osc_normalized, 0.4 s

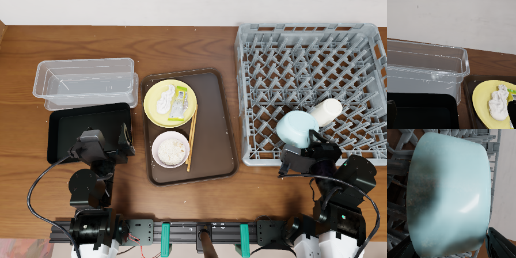R 250 -289 142, 87 -2 -49, 48 -5 87, 53. L 264 264 183, 99 6 -15, 8 -99 11, 90. Camera 63 34 786, 32 0 -95, 1 -100 0

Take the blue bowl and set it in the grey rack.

[-0.016, 0.002, -0.165, 0.002, -0.006, 0.004, 0.73, 0.000, 0.000, 0.002, 0.000, 0.000, 0.000, -1.00]
